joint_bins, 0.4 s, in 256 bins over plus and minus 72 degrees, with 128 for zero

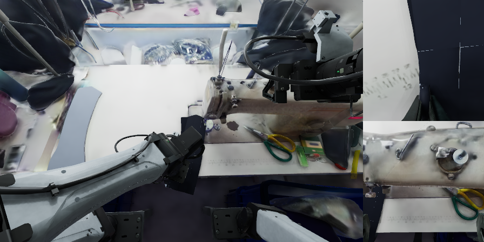R joints -12 76 97 -85 -6 -10, 269 -250 306, 45 1 -89, 0 -100 -1, 98. L joints -51 90 46 -42 0 -29, 160 14 17, 4 -5 -100, -37 -93 4, 9. Camera 64 -1 561, 47 -3 -88, -3 -100 2

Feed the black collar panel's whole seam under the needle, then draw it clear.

128 128 128 128 128 128 255 116 136 137 129 134 102 8
